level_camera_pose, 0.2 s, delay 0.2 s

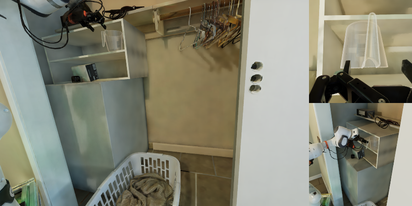R -319 -297 856, 27 48 84, -95 -1 31, 83. Camera 19, -2 22 97, 100 8 0
R420426464527548584405499531083

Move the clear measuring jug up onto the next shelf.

R417426452529547584405500532084
